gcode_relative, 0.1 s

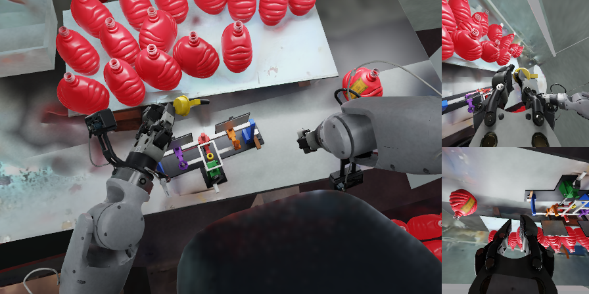R 384 -240 254, 29 2 -96, -11 99 -1, 16. L 476 63 392, 83 -55 -14, -27 -60 76, 7. Camera 163 35 1042, 31 -8 -95, -26 -97 0

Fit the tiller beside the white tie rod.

T1 G91 G1 X0.0 Y0.0 Z0.0 A0.0 B0.0 C0.0 S17.3
T2 G91 G1 X-8.3 Y-8.6 Z8.8 A-2.6 B-1.4 C-0.2 S0.0
